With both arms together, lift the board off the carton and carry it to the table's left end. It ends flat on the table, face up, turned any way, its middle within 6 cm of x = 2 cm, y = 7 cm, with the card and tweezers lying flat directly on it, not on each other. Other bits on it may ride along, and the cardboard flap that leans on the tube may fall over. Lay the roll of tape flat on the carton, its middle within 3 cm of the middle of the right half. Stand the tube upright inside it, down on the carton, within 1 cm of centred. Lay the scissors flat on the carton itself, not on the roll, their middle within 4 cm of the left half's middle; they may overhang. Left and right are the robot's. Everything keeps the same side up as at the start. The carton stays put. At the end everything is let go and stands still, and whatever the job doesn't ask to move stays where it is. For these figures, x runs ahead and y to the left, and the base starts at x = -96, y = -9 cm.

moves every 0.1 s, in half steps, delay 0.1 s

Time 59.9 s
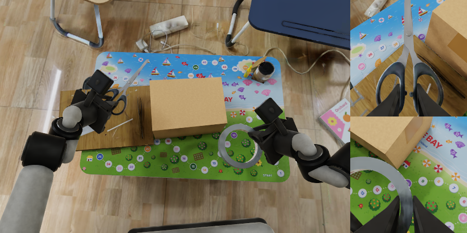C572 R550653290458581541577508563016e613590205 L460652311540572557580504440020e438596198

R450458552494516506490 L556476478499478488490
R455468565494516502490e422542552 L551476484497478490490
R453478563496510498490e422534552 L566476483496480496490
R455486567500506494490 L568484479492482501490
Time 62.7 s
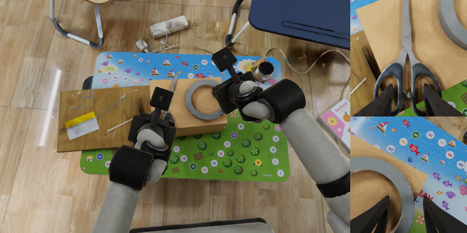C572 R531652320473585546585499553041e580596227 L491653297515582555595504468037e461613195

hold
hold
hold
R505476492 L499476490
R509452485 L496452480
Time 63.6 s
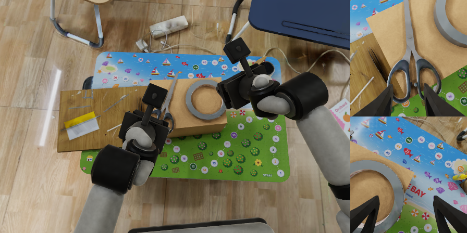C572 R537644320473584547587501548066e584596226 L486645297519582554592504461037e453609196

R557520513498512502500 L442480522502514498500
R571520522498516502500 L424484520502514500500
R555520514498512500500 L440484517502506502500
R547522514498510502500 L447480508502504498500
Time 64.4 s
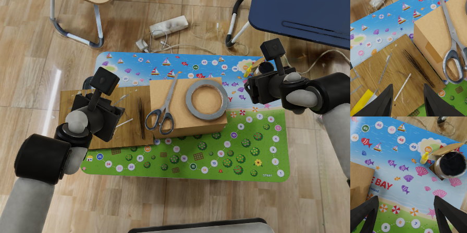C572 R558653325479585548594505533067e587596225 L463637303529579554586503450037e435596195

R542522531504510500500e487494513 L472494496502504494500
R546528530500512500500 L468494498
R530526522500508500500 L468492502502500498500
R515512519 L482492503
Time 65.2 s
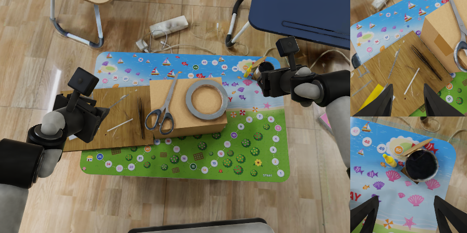C572 R570660332484585550597505524067e583592230 L457636302533577554585501447037e431593192

R511508513502504500500 L498496500
R511506513
R509506513
R507504513504502498500
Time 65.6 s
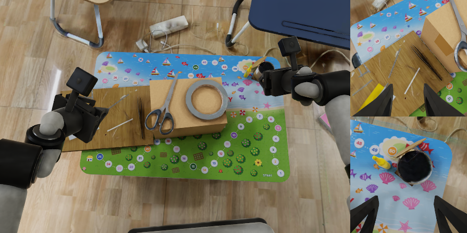C572 R572662334485585550597505522067e582591232 L456636302533577555585500448037e431593192

R505500508
R504500504
R504500502
R504500504
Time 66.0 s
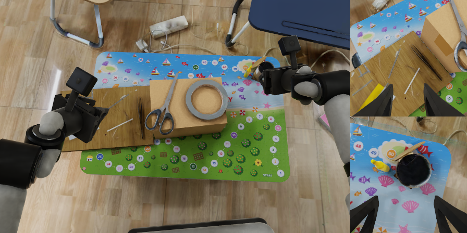C572 R572662335485585551598505521067e581590232 L456636302533577555585500448037e431593192

R506500504
R504498504
R504502500
hold
hold
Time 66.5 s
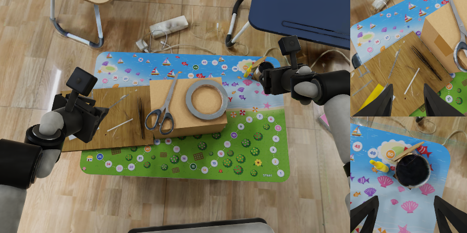C572 R572662335485585551598504521067e581589233 L456636302533577555585500448037e431593192

hold
R501516516500500500495
R500532528500500500495
R488522519498498502494
R466506523500496504500
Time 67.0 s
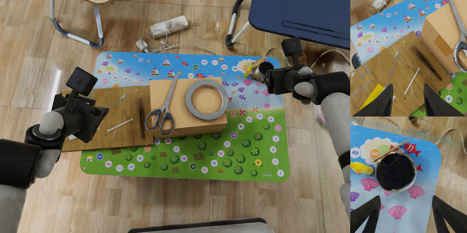C572 R577668337488585551598502519062e575584238 L456636302533577555585500448037e431594192

R469508532502496504500
R478524526 L498508502
R481536513 L500510502
R483532511504498502500 L502504500
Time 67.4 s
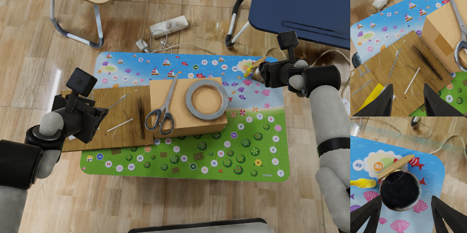C572 R574668342487584552598503520060e568585242 L456636302533577555585500448037e430597192

R489520515510498501500
R495512516512500499500 L502492498
R495510510510500499500 L500488500
R493514508512500499500 L500490502
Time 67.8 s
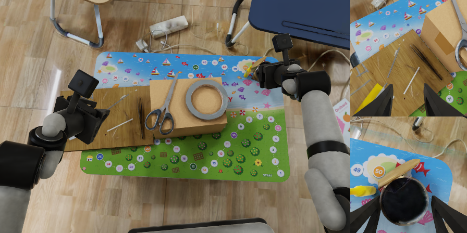C572 R572671345486581557598501521060e566591241 L456637302533577555585500448037e430601193

R494518506514500499500e499520490 L500496500
R496518500508500501500e500502498
R494512494500500502495
R494494502500500502495
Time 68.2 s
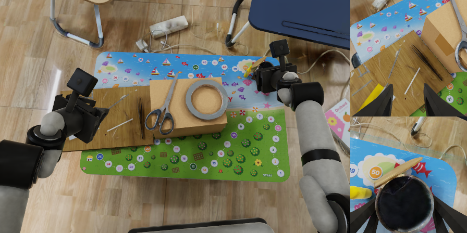C572 R572675345487577562598499521059e566595239 L456637302533577555585500448037e430601193

R494490504500498500490
R494496502500498502490
R494496502500500502490
R494500498498500500490
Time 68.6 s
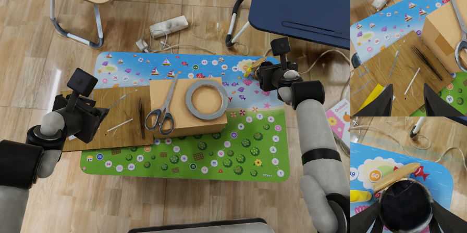C572 R572674346487577563598499521046e566595239 L456637302533577555585500448037e430601193

R496500498500500500490
R498500498500498500490
R500498500500500500495
R500498500500500502495
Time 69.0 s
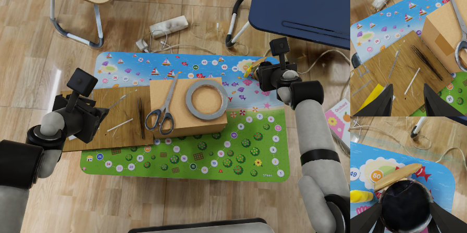C572 R572674346487577563598499521044e566596239 L456637302533577555585500448037e430601193

R500500498500500500495
R502496500500500500505
Re502494502
hold
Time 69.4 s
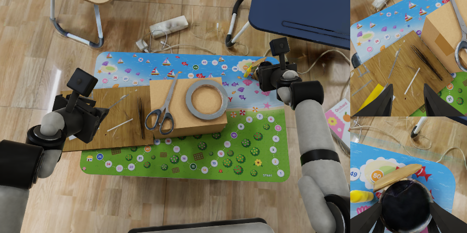C572 R571674346487577563598499521044e566596239 L456637302533577555585500448037e430601193

hold
R504498500
R504498500
hold
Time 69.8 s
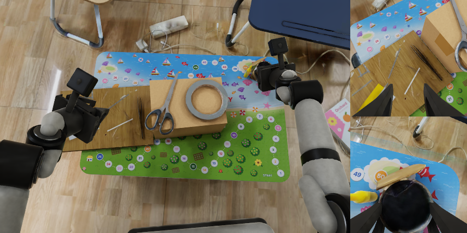C572 R570674346486577562598500522044e566595239 L456637302533577555585500448037e430601193

R500496502e498504496
Re498506496
hold
R494498502
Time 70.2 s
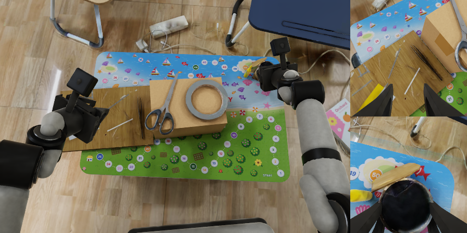C572 R572674346487577562598499521044e566595240 L456637302533577555585500448037e430601193

R496496502
R496500500e500504496
Re502506496
hold
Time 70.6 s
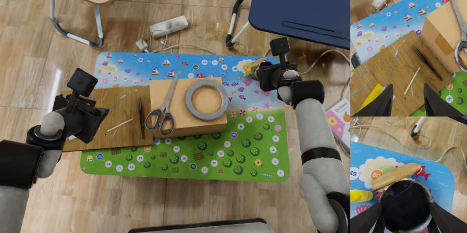C572 R571674346487577562598499522044e566595240 L456637302533577555585500448037e430601193

R504498500
hold
Re502496500
Re502492502
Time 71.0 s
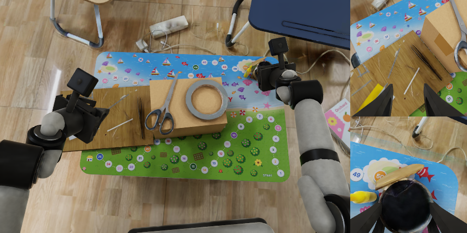C572 R570673346486577563598500522044e566596239 L456636302533577555585500448037e430601193

R508500499
R506500500
R504498500e496494504
hold
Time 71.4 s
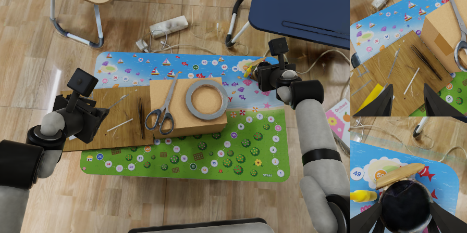C572 R571674346486577562598500522044e567595239 L456637302533577555585500448037e430601193

R496500500
R492498501
R494498502
R494500500
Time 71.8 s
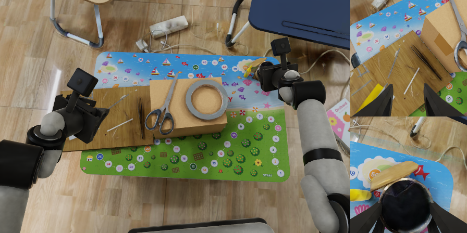C572 R572674346487577563598499521044e567595239 L456636302533577555585500448037e430601193

R496500500
Re498506496
Re500508496
hold
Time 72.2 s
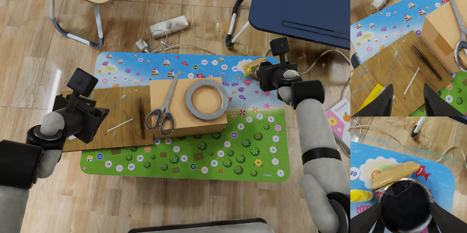C572 R572674346487577562598499522044e566594240 L456636302533577555585500448037e430601193

hold
hold
hold
R501492508514500499500e502550470
R503482518528500498500e503570456
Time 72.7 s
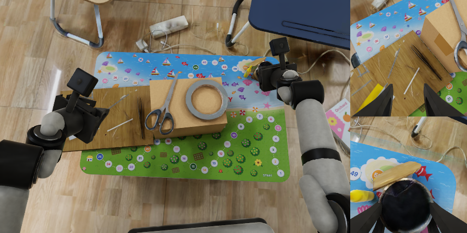C572 R571672347486576564598499522044e566596239 L456636302533577555585500448037e430601193

R504482504518500499500
R511486487500502498500
R511460491494500498500
R500434500496498500500
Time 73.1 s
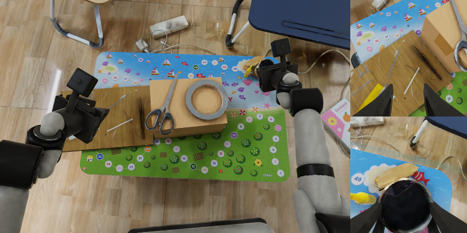C572 R571670346487571569598497521044e567607231 L456636302533577555585500448037e430601193

R507426485498496500500
R515432463496494500500
R517444439492490499500
R510446429492484499500
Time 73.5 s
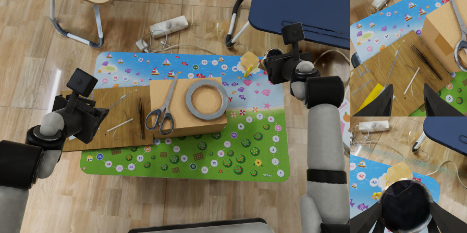C572 R571653343484572567597499525044e570611227 L456636302533577555585500448037e430601193

R483450440496482500500
R466464453498484498500
R457472464500484500500
R446478468500484500500
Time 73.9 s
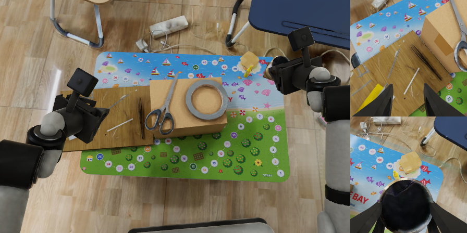C572 R566643331475574563593500537044e578616220 L456636302533577555585500448037e430601193

R446486470498486498500
R444488474500486500500
R442488477502486500500
R438492475500486498500
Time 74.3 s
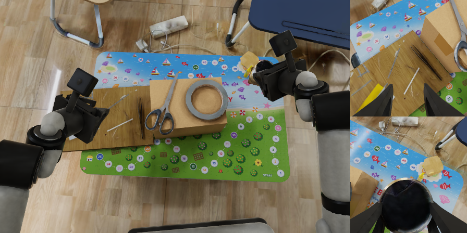C572 R556641327470574560589500545044e579617218 L456636302533577555585500448037e430601193

R440494477500486498500
R441492479502486500500
R439494479502486500500
R441496479500488498500
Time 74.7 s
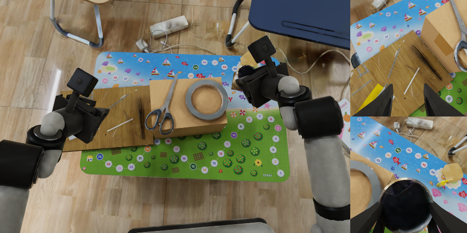C572 R543639323464574557584500554044e578617217 L456636302533577555585500448037e430601193

R442496477500488498500
R453492480502490498500
R455490482502490500500
R465494487502492500500
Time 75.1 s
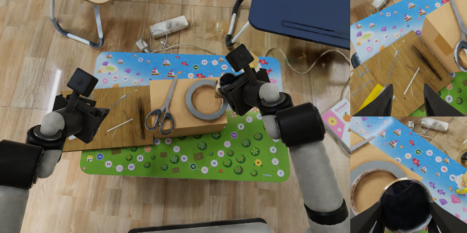C572 R532640318459575552579500562044e578618217 L456636302533577555585500448037e430601193

R479496492
R478492494504496500500
R478490494504494500500
R479492492502494500500
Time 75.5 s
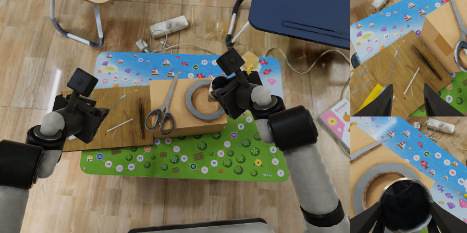C572 R528640316457575551576500565044e577618217 L456636302533577555585500448037e430601193

R482494495
R486494495502496500500
R482492495
R484492495504496500500
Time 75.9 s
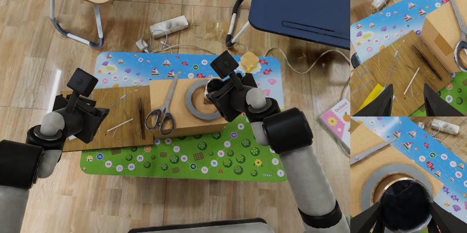C572 R525641314456575549575500566044e577618216 L456636302533577555585500448037e430601193

R486492497
R492492499
R496492502
R496494502
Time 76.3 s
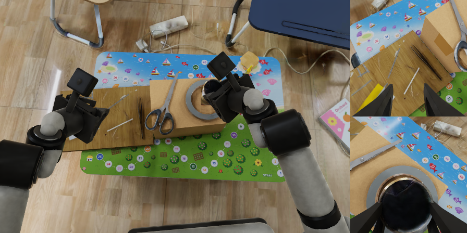C572 R523640313455574549574500568044e577618216 L456636302533577555585500448037e430601193

R496494502
R496494502
R496494502
R498496502
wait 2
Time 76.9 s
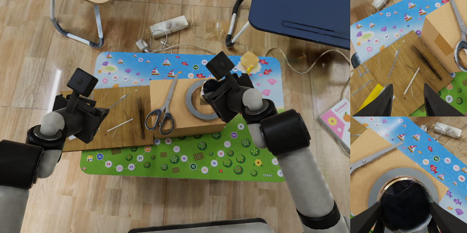C572 R523639314454574550573500568044e576618216 L456636302533577555585500448037e430601193

hold
R498512498
R494524494
R495528492
R498528494
R500524498
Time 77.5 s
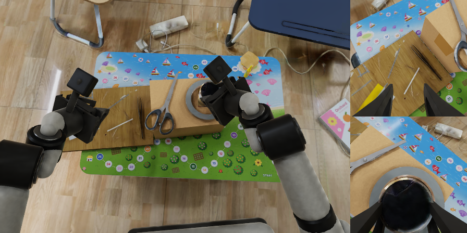C572 R521642313454573550573499568044e576619215 L456636302533577555585500448037e430601193

R502524500
R502524498
R502522496
R502520498
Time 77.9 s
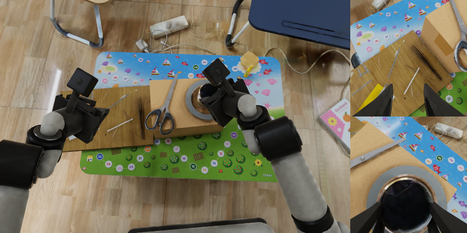C572 R521644313454573551573499568044e575620214 L456636302533577555585500448037e430601193

R502520500
R502520500
R504516498496500498527
R504512498498500498527
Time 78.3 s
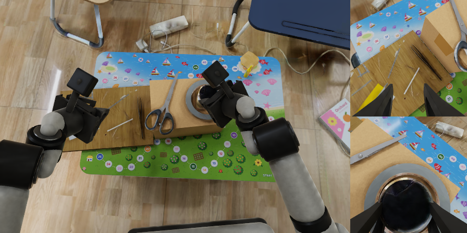C572 R521647313454573551573499568048e575620213 L456636302533577555585500448037e430601193

R504510496498500500517
R504510496
R504510498
R504510498
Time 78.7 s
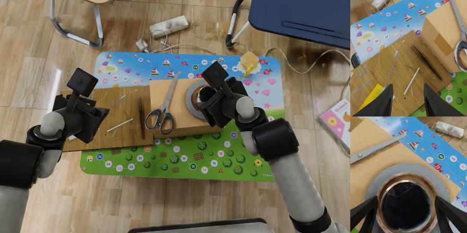C572 R521647313454573550573499568069e575620213 L456636302533577555585500448037e430601193

R504508498
R504506498
R502504498
R500504498
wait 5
R509484491
R519468481
